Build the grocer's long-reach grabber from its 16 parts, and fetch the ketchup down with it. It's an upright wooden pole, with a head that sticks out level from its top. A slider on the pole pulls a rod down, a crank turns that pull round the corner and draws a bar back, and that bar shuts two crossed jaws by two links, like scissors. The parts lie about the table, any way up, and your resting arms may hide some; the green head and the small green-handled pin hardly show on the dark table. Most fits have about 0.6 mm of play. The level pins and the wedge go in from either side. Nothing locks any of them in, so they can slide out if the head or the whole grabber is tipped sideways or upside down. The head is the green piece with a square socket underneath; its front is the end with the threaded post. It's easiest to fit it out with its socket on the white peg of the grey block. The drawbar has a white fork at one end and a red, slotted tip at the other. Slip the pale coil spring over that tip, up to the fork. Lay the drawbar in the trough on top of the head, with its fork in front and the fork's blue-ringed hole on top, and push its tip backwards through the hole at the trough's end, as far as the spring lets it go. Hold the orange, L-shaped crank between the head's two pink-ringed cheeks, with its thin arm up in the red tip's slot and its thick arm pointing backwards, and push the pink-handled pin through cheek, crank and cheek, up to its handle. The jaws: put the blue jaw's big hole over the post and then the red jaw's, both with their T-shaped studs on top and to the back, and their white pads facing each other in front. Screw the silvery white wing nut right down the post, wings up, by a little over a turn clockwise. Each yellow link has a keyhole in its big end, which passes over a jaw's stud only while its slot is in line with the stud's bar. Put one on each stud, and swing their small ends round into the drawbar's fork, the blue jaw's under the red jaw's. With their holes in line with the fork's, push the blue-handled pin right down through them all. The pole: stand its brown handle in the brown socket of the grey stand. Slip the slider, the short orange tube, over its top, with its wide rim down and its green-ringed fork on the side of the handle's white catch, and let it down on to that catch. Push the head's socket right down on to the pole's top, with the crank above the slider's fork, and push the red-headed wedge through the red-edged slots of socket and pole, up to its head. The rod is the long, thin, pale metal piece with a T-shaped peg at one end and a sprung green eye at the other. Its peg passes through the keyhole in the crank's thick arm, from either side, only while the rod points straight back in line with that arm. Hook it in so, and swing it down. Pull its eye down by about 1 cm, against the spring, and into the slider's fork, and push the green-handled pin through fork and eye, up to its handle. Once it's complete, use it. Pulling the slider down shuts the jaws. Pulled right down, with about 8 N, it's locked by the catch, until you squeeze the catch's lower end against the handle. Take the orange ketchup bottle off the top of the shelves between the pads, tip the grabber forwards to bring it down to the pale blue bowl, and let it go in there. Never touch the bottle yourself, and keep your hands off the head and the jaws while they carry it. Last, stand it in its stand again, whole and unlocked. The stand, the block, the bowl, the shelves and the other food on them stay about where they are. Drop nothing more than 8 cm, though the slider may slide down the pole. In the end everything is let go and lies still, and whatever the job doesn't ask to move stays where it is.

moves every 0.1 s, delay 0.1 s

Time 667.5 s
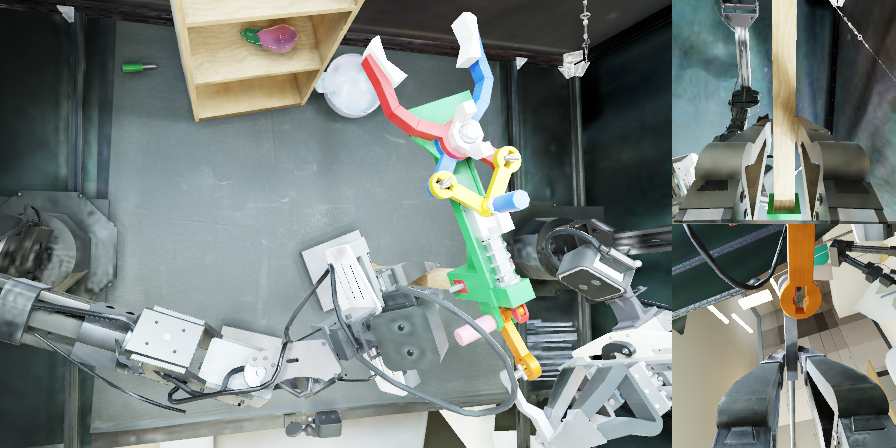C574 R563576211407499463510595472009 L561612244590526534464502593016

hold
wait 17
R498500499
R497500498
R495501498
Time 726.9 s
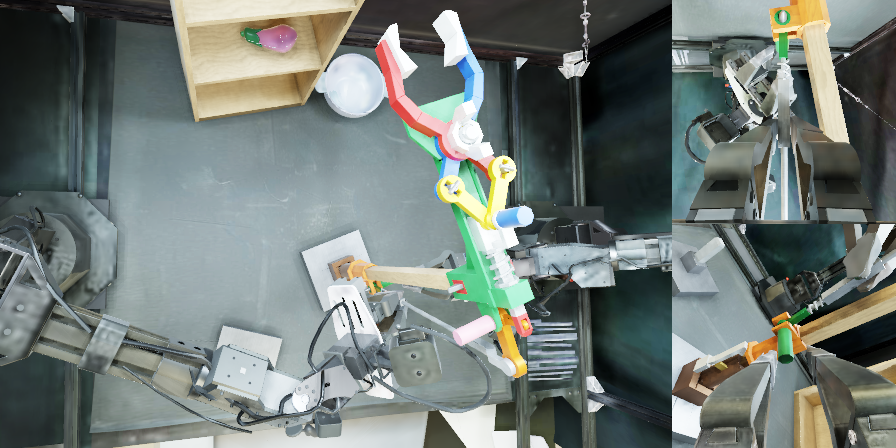C574 R571661239402511484482413547021 L564645235577550539463485592008

R510505504 L500494500
R505507504 L500494500
R504507504 L500494500
R503506504 L501494500
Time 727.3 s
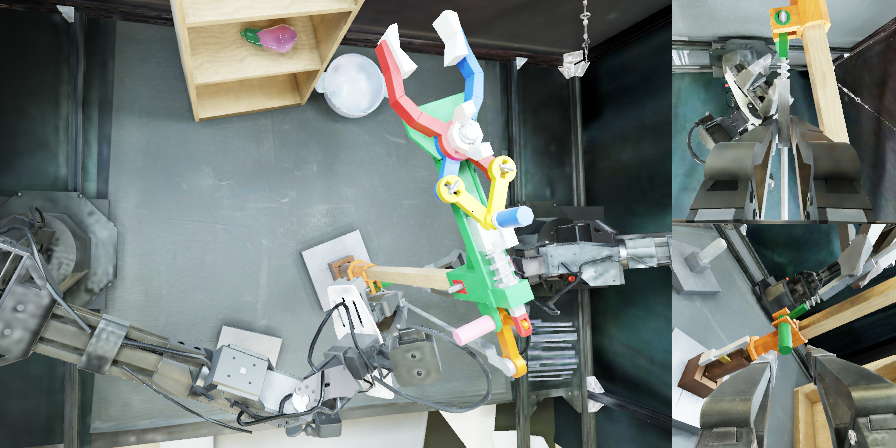C574 R574661239402511484482413547021 L564645235577550539463485592008

R503506504 L501495500
R503506504 L501495500
R503506504 L500494500
R503507504 L501494500
R503505504 L501495500
R503506504 L500495500
R503506504 L501495500
R503506504 L501495500
R503506504 L501495500
R503506504 L501496500
R503507504 L501496500
R503506504 L500495500
R503506504 L500497500
R503507504 L500497500
R503506504 L500497500
R503506504 L501497501
R503506504 L500497500
R503506504 L500497500
R503506504 L500497500
R503506504 L500497500500501499516
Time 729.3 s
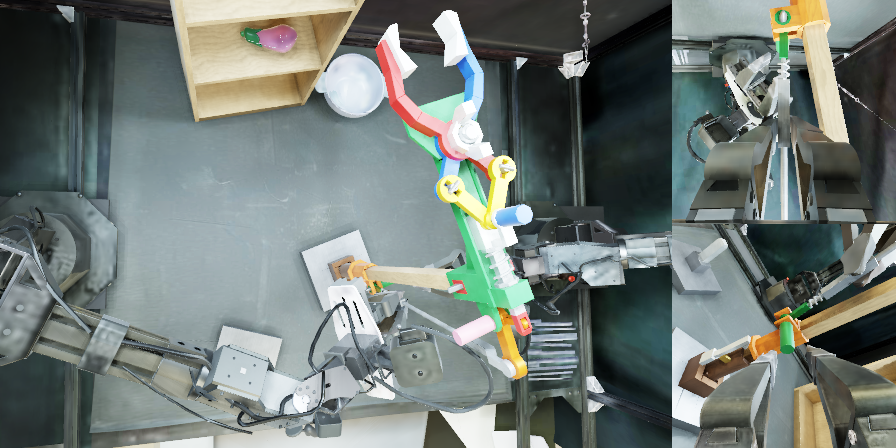C574 R574661239402512484482413547021 L564644235577550539463485592008

R502505503 L500497500500501499516
R501503503 L501496500500500499512
R501502501 L500497496
L500497494
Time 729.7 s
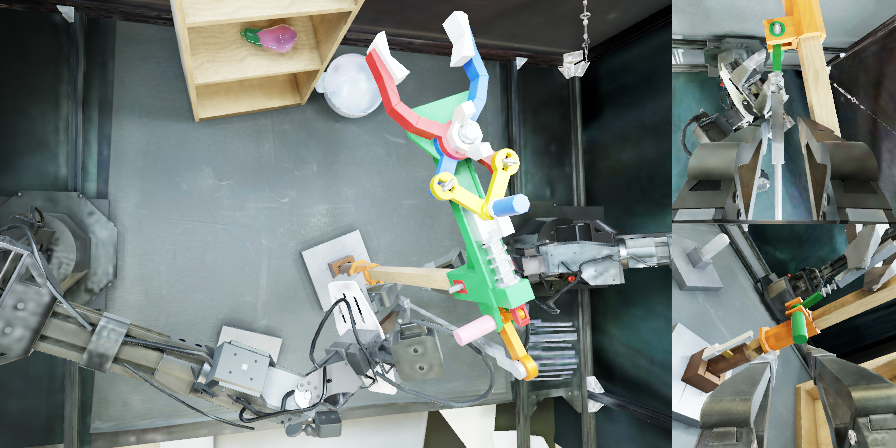C574 R575662240402512484482414547021 L564644236577550540462485591022

L500497494
L500497494
L500497494
L500498494
L500497494
L500498494
L500498494
L500498494
L500498494
L500498494
L500498495
L500498495
L500498495
L500499496
L500499496
L500499496
L500499496
L500499497
L499499497
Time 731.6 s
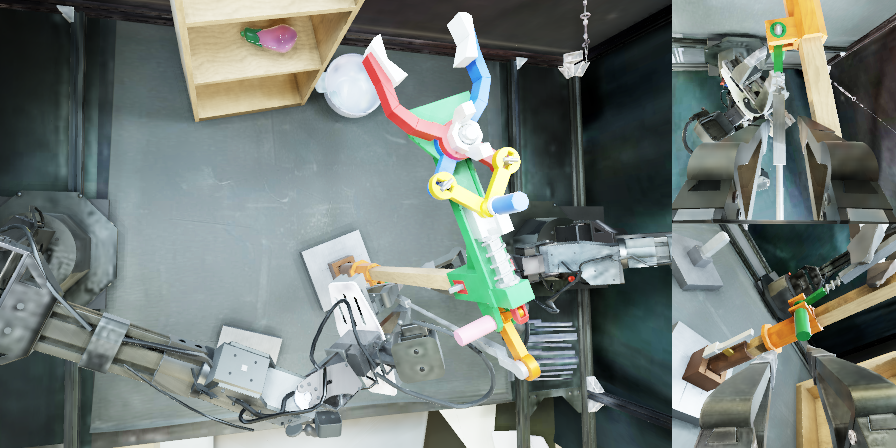C574 R575663240402513485481414547021 L564644236577550540462485591022

L499499498
hold
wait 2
R502507500502499495500 L497497499
R506515500504499490500 L494496498
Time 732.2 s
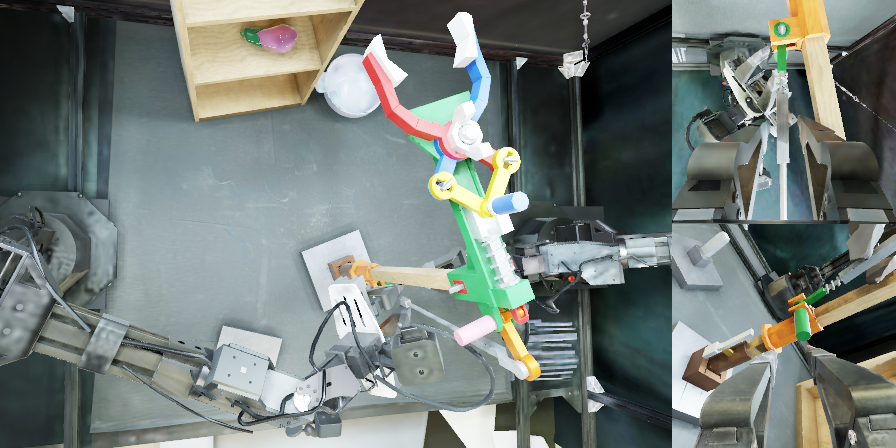C574 R575663240402514485481414547021 L564643235577550540462485591022

R513524501507499482500 L486492494
R518531502510498477500 L480491491
R526532504512498472500 L479496481499505502521
R532531507513499469500 L480504472497510504521
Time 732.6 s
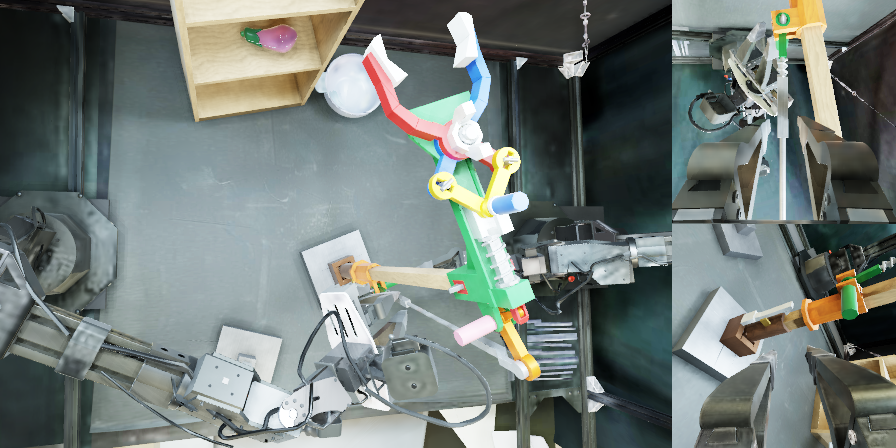C574 R581673241408538486460417538021 L560639232578548539463487592026

R534520509510500470500 L486516458494518505512
R534510511508502472500 L490525447491524506500
R531495510503504476500 L491527437488529504500
R530486509501506478500 L489524432486531502500
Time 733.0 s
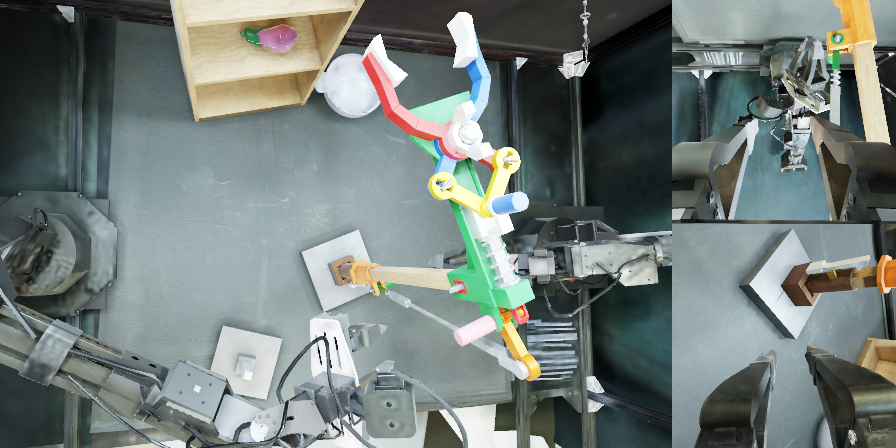C574 R593681245428569493432432529021 L556641216583553516486494599042

R530475506498507481500 L485514430483531498500
R531468504496509483500 L482507429481530495500
R534462502494509484500 L479493433477527489500
R537459501494508484500 L478483438475525485500
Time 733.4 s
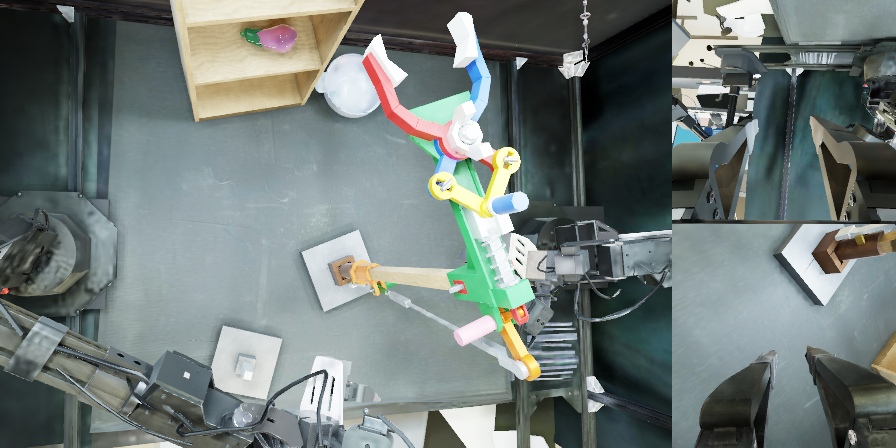C574 R603675247444583497422448535021 L554644194584549478519510598042

R534465501495507487500 L480477455477521486500
R519478501497505492500 L486485475485514489500
R507489501499502497500 L494495491492504493500
R500495501 L500502502495496496500
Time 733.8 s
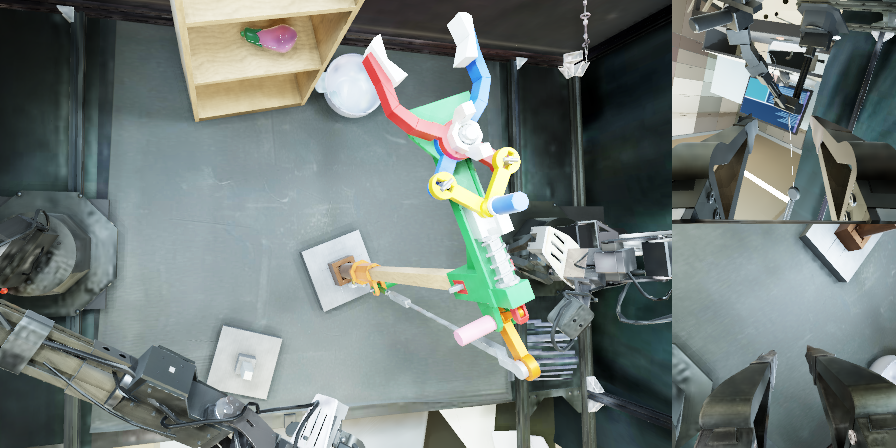C574 R615664247458591496417464543021 L547634175580522444550526583042

R507489501498503497500 L497487497485497491500
R507489500498502498500 L499473506479493483500
R504492501 L500465517477489476500
R499495501 L508470541483481475500
